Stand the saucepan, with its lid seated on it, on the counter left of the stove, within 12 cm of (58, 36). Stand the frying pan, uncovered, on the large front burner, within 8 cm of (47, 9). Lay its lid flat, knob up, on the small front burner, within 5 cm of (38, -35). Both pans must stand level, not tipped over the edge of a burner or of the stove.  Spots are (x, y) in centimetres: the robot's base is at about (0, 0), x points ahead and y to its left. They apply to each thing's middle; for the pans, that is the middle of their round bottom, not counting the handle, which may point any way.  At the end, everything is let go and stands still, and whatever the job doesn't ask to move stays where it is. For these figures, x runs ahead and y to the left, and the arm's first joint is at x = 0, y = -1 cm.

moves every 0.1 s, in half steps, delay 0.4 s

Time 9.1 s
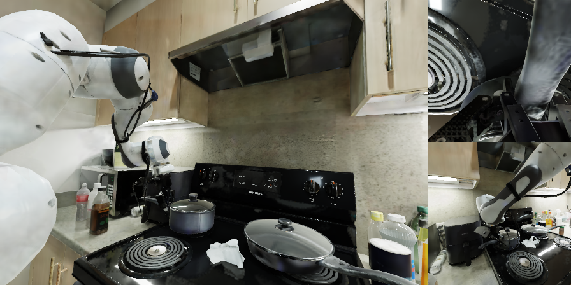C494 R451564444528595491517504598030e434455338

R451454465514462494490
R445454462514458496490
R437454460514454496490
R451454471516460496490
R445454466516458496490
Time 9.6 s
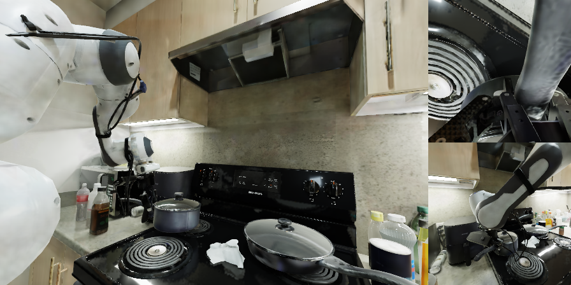C494 R435563436529596495496506600030e431449332

R439454462516454496490
R453454473516462496490
R447454469516458498490
R441452468516452498490
R435454466516446500490
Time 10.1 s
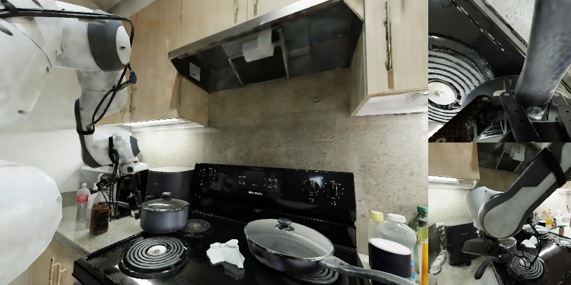C494 R425563430528596501475506597030e429445326

R427454464516442500490
R427456468516440500490
R429458472518440501490
R428460482518440501490
R428464490518440501490
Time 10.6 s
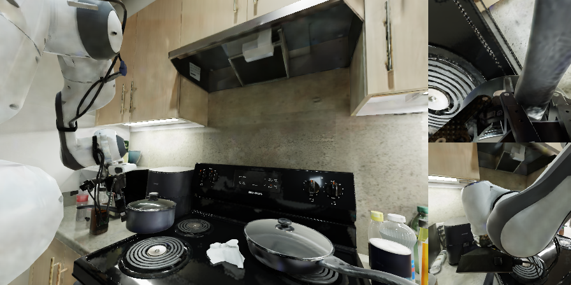C494 R412564422526596509448506585030e427441319

R428466504516454500490
R430466516516466502490
R435466524518478503490
R441468530518484503490
R455468535516488502490
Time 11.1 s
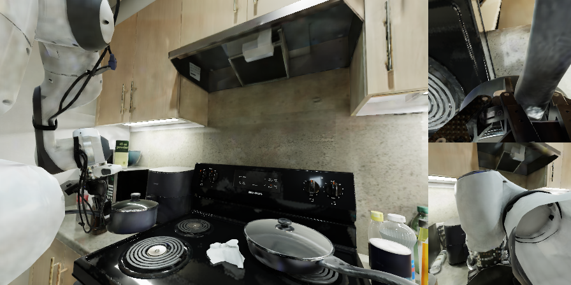C494 R398565416520597517422505563030e426439314

R459470539516492502490
R463468541516494504490
R463468539516496502490
R463466539516498502490
R463466537516498502490
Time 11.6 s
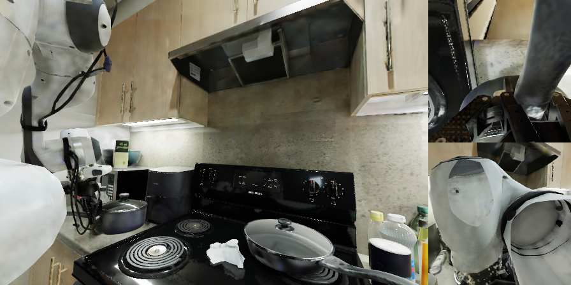C494 R390566415518596519416505554030e424439314

R463466535516498502490
R467464533516500502490
R473464531516500502490
R477462529516500502490
R481460527516500502490
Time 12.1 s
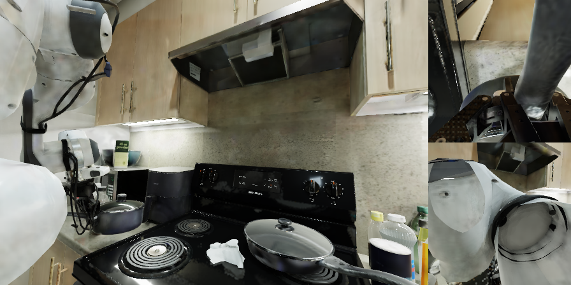C494 R386567417517597519415505552030e423441317

R483460526516500502490
R483458526516500502490
R485462522514500502490
R490470512510500502490
R498480502506500500490
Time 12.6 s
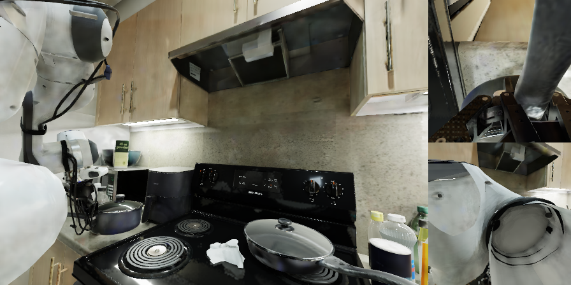C494 R384567418517597520415504552030e423441318

R504490498
R506498494
R508504492
R508506492
R506506496
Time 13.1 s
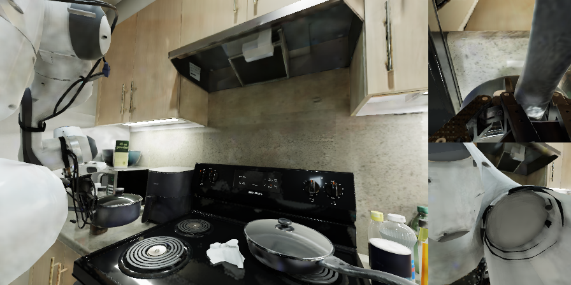C494 R382562422516595526415500552030e422441317

hold
hold
hold
hold
hold
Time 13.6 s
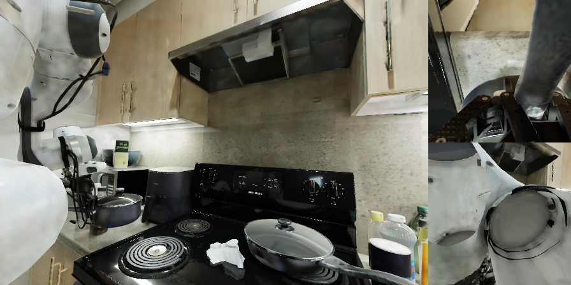C494 R383563421517595526415501552030e423441316

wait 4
R500528500
R500558500
R498584500
R496596502
R494594504
R492576506
R492562508
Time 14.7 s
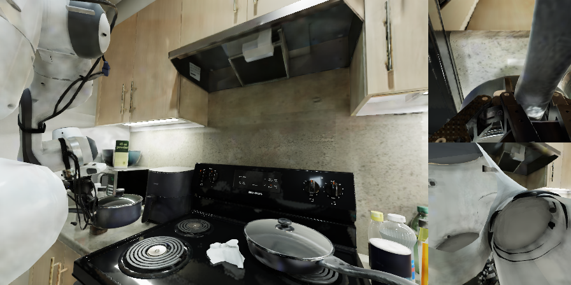C494 R383565421517595527414501551030e422441317

R492548510
R492540510
R492536512
R492534512
R492530512
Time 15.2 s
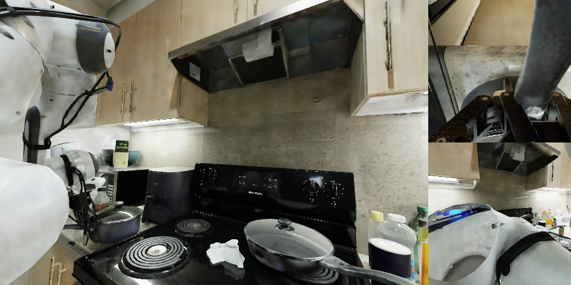C494 R383578420517595526414501551030e421445324

R492530512
R492530512
R494530512
R494526512
R494522512
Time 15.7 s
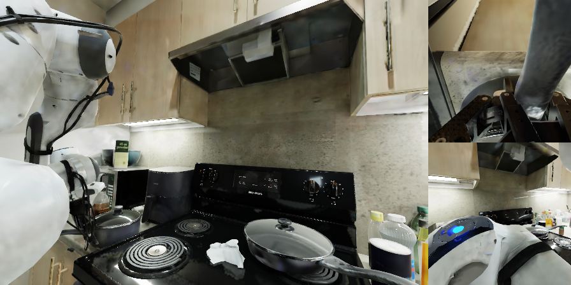C494 R383582420517595526414501551030e420446326

R494518512
R492516512
R494514510
R496510506
R498506502
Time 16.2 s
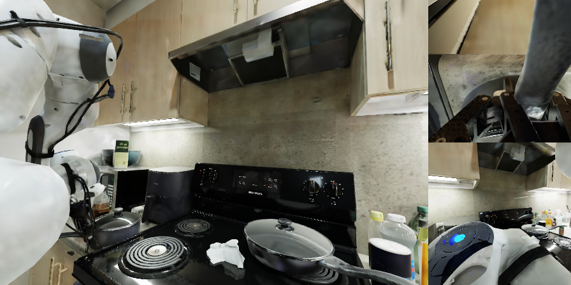C494 R383584420517595526414501551030e420448328

hold
R502504496
R502504494
R502504494
R502506494
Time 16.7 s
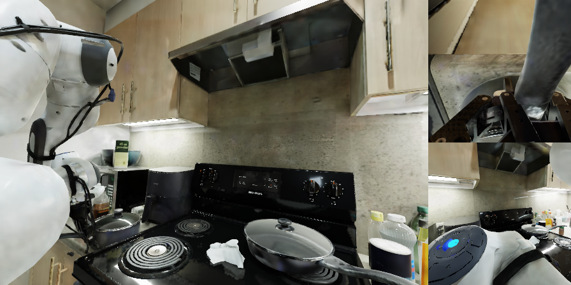C494 R382586422516595527414500552030e419449330

R502508494
R502508494500500500525
R502508494500500500525
R502508494498500500525
R502510494498500500518
R502512490498500500509
R504512490
R502512490
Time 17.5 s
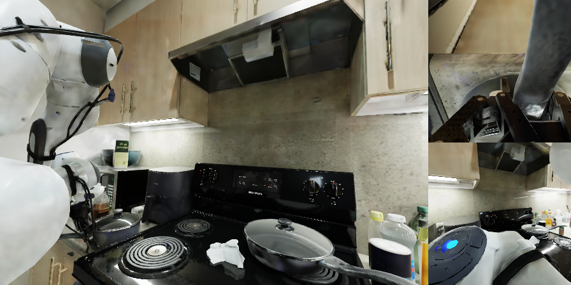C494 R382585422517595527414500552042e419449330

R502512490
R500508492
R498506496
hold
hold
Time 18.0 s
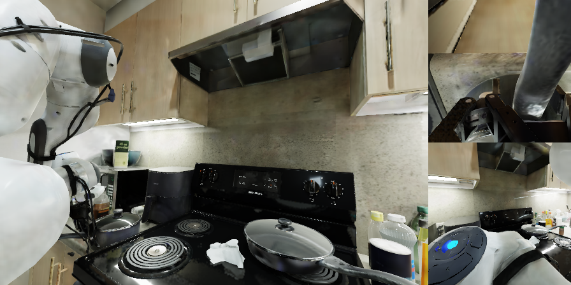C494 R383586422517595527414500552056e419449330

hold
R496486494
R492474486
R487454476
R483436468
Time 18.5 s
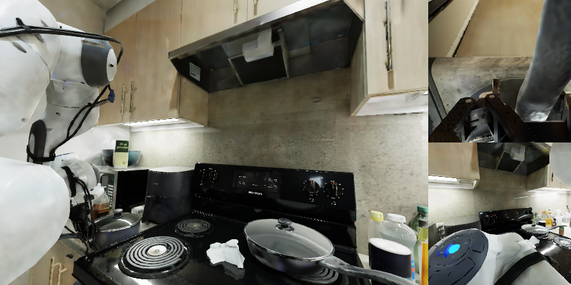C494 R382587421517595526414501552056e419449330

R485406464
R491384460
R499370462496502498515
R505362464494500498515
R509374466494500496512
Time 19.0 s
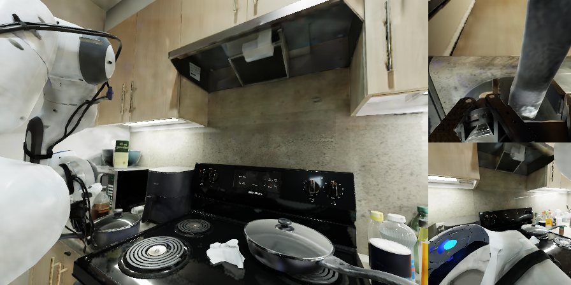C494 R380583420515595528414499551056e419447327

R511388468494498496500
R513426470492498498500
R513460472492498498500
R513484476492498498500
R513496478492498498500
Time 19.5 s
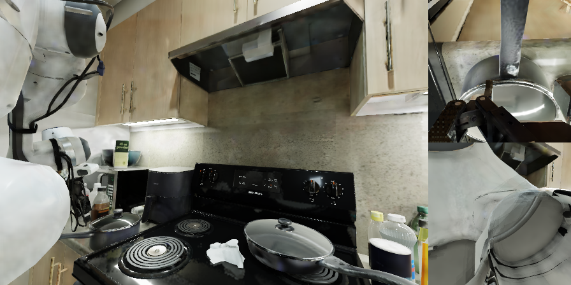C494 R377564418515595529415497553071e421440316

R511496480492496498500
R509494482492496498500
R506492486494498498500
R504492490
R502492494
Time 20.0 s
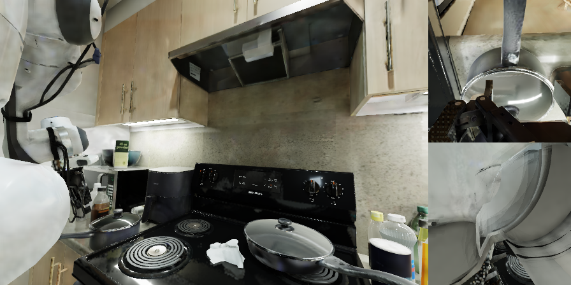C494 R378556417516594529415498553071e422438310

R500496496
hold
hold
hold
hold
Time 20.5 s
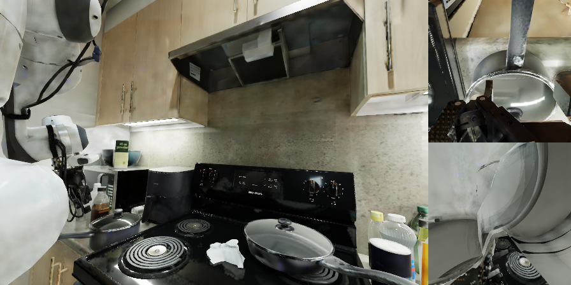C494 R378555415517595526415500552070e423437309

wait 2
R514500512500502500500e502502506
R555494540498508500500e510504516
R622486575494518500500e521508531
R699474612488526500500e537514549
R776466636484534502500e552522565
R715478610488526502500e540522561
R757482601486528506500e554530572
R804484579482534507500e572536576
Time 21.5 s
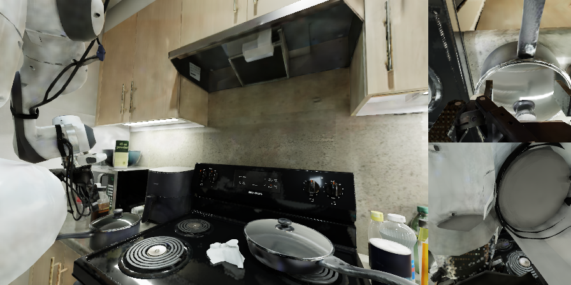C494 R389553419518595524418502557070e425437309

R734490559484526508500e558532564
R803482540486530512500e580538564
R699494528490518508500e557532552
R766484499490524512500e579538548
R823478463490528516500e599544541
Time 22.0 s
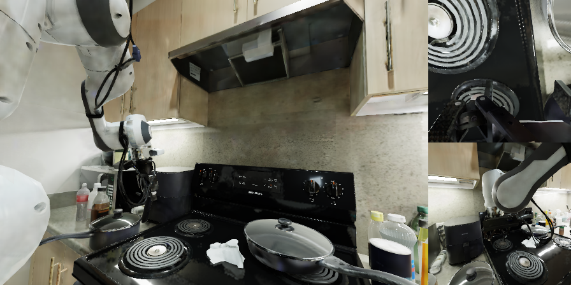C494 R441546434520597511431506572070e435439316

R759482467492522514500e583538534
R796478434494524516500e599544527
R793480404496524516500e606548519
R712488432498516512500e580540518
R717486410500516512500e586542510
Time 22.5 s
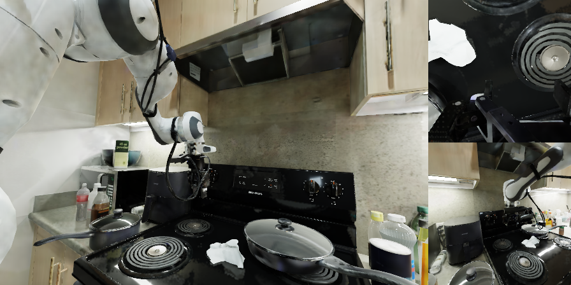C494 R493541431514599501444507583070e449443320

R695488403502514512500e582542504
R677488403502514510500e576542502
R640494424502510508500e562536504
R585502462500506504500e542530511
R540508499
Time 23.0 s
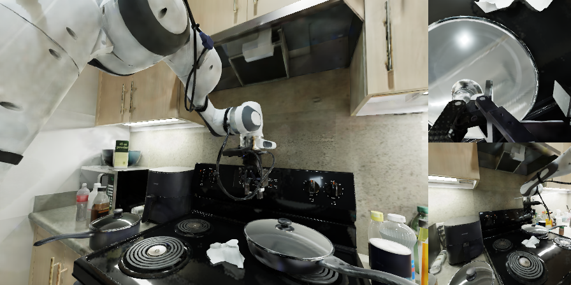C494 R540535411504600499455503589070e464447319

R513512518
R507512522
R510512516
R512510512
R514510508
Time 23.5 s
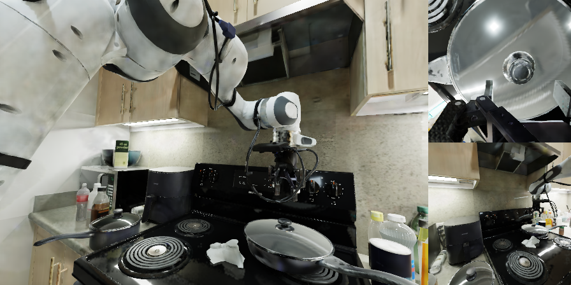C494 R560533397499600501460498592070e472450317

R512508502
R510504500
R506500498
R502496498
R500496496
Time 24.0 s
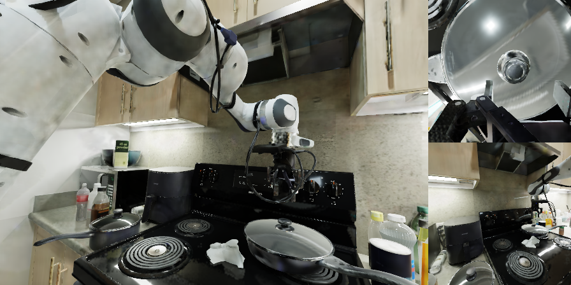C494 R560534400499600501459499591070e473452319

R498498496
R498500496
R498500496
R498500496
R498500496
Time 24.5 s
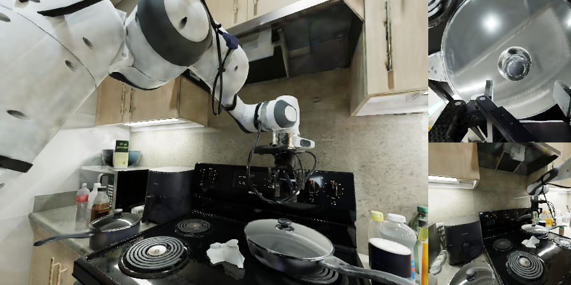C494 R561534400499600500460499592070e474453320

R498500496
R496500496
R496500496
R496500498
R496500498
R496500498
R496498498
R498498498
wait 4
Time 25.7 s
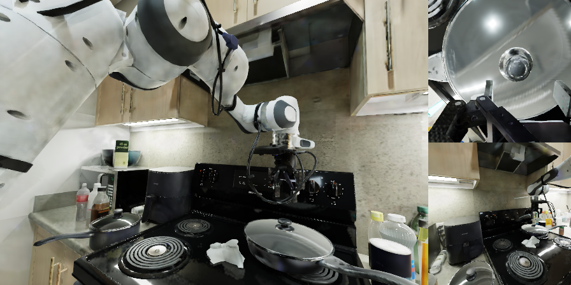C494 R561535400500600500460500592070e474453320

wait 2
R502528506
R504554510
R506576512
R508582516
R509578518
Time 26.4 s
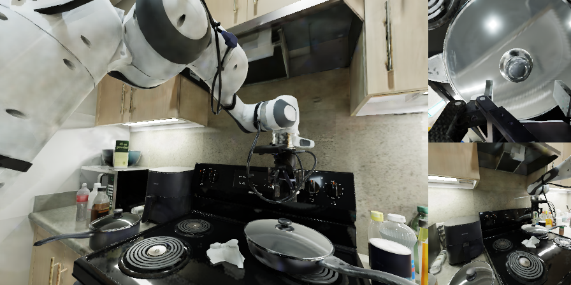C494 R561534399500600500460500592070e473453319

R509560518
R510548516
R510538514
R510534514
R510532514
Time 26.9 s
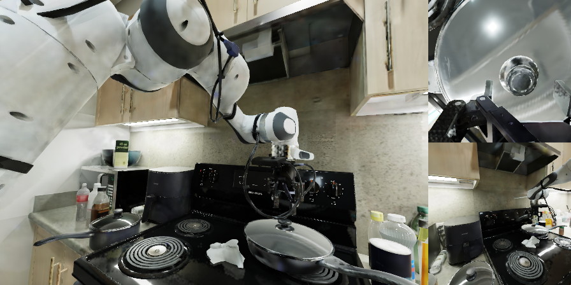C494 R560545400499600499460501592070e474454321

R510532514
R510530514
R510530514
R510528514
R510524514502500498486
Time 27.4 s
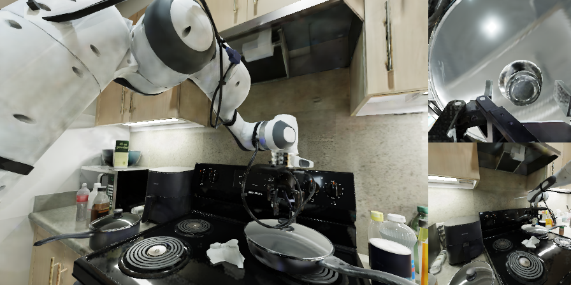C494 R560551400499600499460501592070e475455322

R510518514502500498486
R510514514502500498489
R512510512
R512510512
R510510512
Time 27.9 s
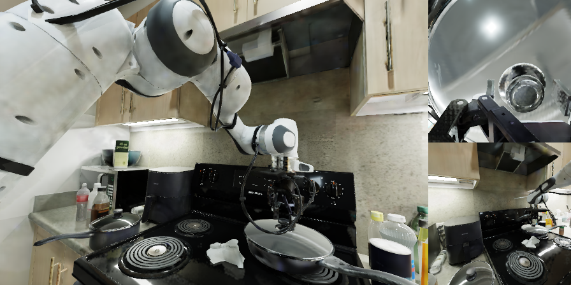C494 R560554400499600499460501592063e476456322

R508508510
R506504508
R506500506
R506496504
R504496500
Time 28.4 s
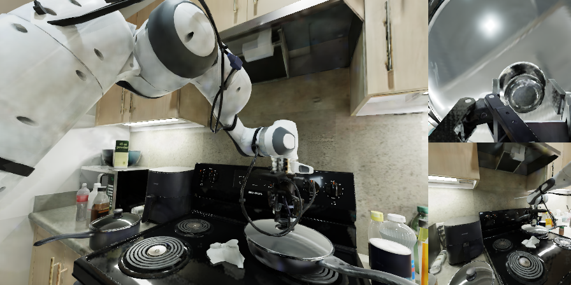C494 R561555401500600499460500592056e476456323

R500498498500500500460
R498500496500500502460
R498500496500500502460
R496500498500500502460
R494500500500500502460
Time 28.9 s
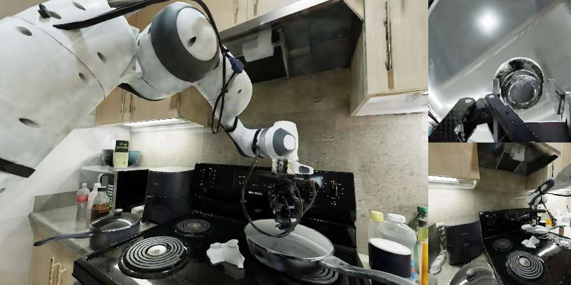C494 R562556402501600500460500592055e476457323

R494500500500500502460
R494500500500500502460
R494500500
R494500500
R494500500
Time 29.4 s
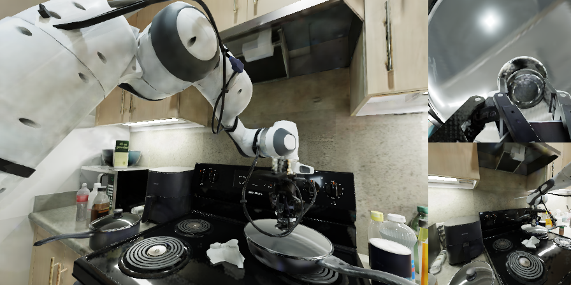C494 R562556402501600500460500592041e477457323

R494500500
R494500500
R494500500
R496500500
R496500500
R496500500
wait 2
R498488500
R498474500
R498448500
R500420500
R499412476
R499408448
R500418436504500494490
R494440414504500494490
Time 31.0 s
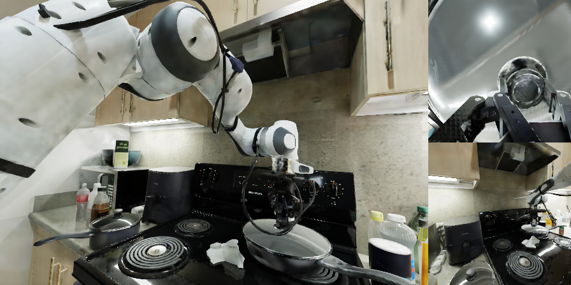C494 R561555401499600499460501592041e477457323

R489460402504498494490
R485474392504498494490
R492476416506496492490
R492478414506496490490
R492476412508496490490
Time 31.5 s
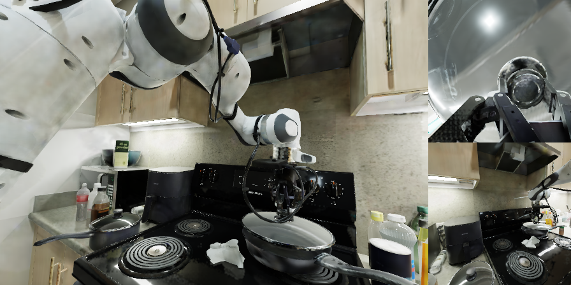C494 R559546394497600498461501592041e473452318

R493478402508496490490
R496474420508496488490
R496474416508498488490
R494474414508498488490
R493476404508496488490
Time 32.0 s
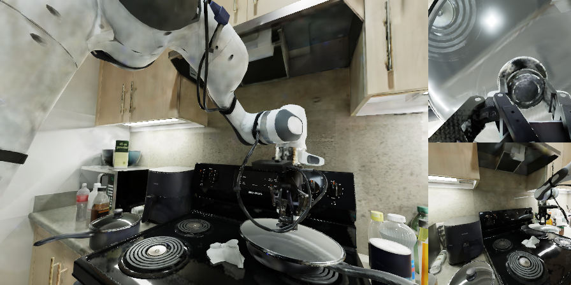C494 R555548379495600496461501592041e469445311

R498474422508496488490
R496474418508496488490
R496476414508496488490
R495478404508496488490
R498476422508496488490
